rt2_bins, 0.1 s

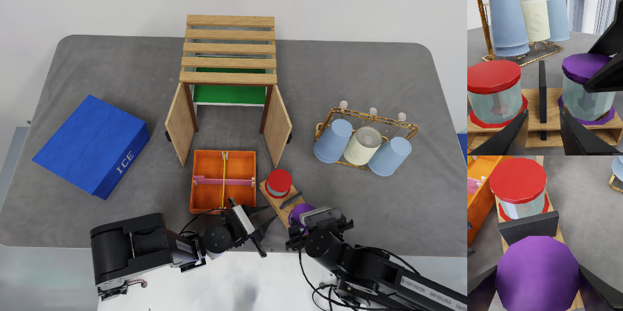R 164 -187 91, 68 21 -71, 31 -95 1, 66. L 177 -98 78, 53 -83 -18, -85 -53 -1, 27. Camera 1 1 855, 40 0 -92, 2 -100 1

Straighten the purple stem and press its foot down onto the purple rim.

0 128 128 128 128 128 128 143 128 128 128 128 128 128 181
